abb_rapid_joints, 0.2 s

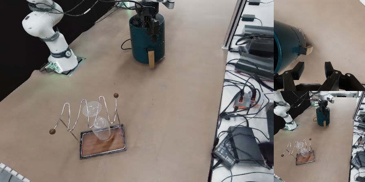R joints 5 10 7 -107 -1 117 -29, 591 118 255, 0 0 -100, 67 -75 1, 52. Camera 888 -607 724, -34 57 -75, 91 41 -10
MoveAbsJ [5.0,9.9,6.7,-107.2,-1.1,117.0,-28.8], vmax, fine, tool0;
g_MoveTo 51.7;

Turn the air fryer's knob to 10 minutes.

MoveAbsJ [4.9,7.9,7.7,-103.8,-0.7,111.1,-33.5], vmax, fine, tool0;
g_MoveTo 52.4;
